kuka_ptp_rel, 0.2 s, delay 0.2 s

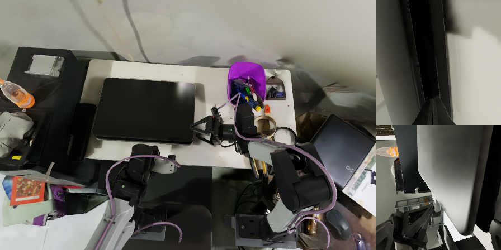R joints 19 110 43 29 -62 58, 314 35 202, 6 96 -28, -4 -28 -96, 89. L joints -13 46 16 -15 -2 88, 244 181 191, 69 -12 -71, -70 13 -70, 0. Camera 56 58 1003, 33 1 -94, 6 -100 1

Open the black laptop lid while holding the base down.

R: PTP_REL {A1 2.19, A2 1.02, A3 0.93, A4 2.15, A5 1.68, A6 2.37}
R: GRIP(88.4)
L: PTP_REL {A1 -0.23, A2 0.56, A3 0.39, A4 0.21, A5 -0.53, A6 -0.52}
